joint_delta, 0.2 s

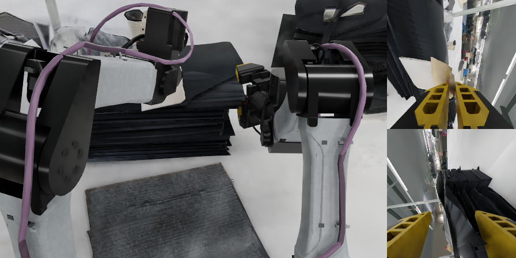R joints -8 126 56 58 -23 85, 541 -177 168, 94 27 -19, -18 -6 -98, 77. L joints -27 98 67 7 -27 -101, 480 17 304, 93 5 -36, 36 1 93, 8. Camera -257 32 742, 76 -9 -65, -12 -99 1

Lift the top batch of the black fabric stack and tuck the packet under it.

R501502501493506506458 L500500500500500500492
